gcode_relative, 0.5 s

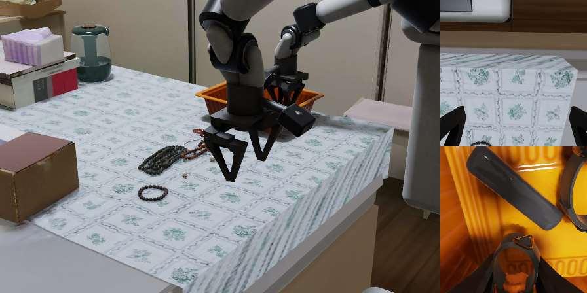R 502 -330 38, 0 0 -100, 99 -14 0, 32. L 213 271 176, -2 -1 -100, -4 100 -1, 89. Camera -327 1080 616, 54 -74 -39, -81 -59 0

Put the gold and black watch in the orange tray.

T1 G91 G1 X0.3 Y-0.4 Z-10.0 A0.0 B-0.1 C-0.1 S0.0
T2 G91 G1 X0.0 Y0.0 Z0.0 A0.0 B0.0 C0.0 S88.8
